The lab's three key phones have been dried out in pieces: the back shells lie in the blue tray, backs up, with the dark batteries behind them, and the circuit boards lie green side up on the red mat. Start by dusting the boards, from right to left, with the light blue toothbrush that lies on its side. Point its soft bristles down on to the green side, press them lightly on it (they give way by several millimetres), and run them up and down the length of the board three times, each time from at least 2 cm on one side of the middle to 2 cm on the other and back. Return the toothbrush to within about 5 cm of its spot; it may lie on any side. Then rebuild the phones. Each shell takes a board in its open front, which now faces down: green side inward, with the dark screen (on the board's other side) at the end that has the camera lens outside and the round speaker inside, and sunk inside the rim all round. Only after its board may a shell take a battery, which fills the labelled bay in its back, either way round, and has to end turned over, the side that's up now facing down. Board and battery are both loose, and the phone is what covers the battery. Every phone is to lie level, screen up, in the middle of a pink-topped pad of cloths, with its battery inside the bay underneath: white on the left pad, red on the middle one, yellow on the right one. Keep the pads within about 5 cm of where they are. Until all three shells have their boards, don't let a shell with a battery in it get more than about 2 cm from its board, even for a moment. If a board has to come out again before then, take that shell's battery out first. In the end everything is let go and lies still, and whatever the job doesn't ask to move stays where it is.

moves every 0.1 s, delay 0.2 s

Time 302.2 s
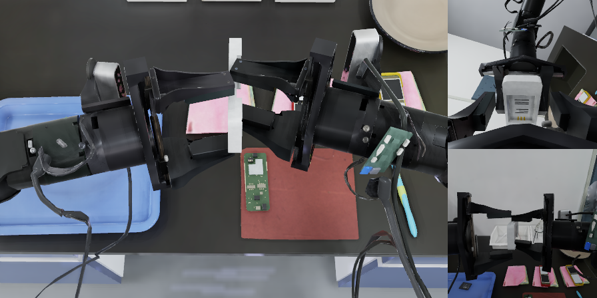C568 R502609310406509534501404527048 L500607303596507527502595470071

R521513509501508493490 L464505511503486500500
R522514509502508492490 L470507511502489500500
R512522512503505487490 L469507512502488500500
R502529515502501483490 L467506514502487500500
R499526514502500484490 L473505512502490499500
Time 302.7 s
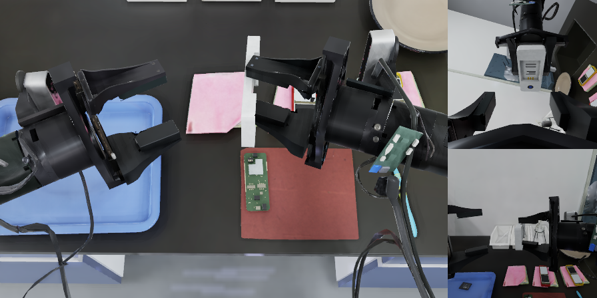C568 R506612312409514539497404527048 L485607307589504546508597476071

R496530519501499483490 L471505512502489499500
R493532521502499481490 L467506513502488499500
R494525518502499484490 L473506510501490500500
R495528519503499483490 L486504506500495500500
R495530521504498481490 L497503502
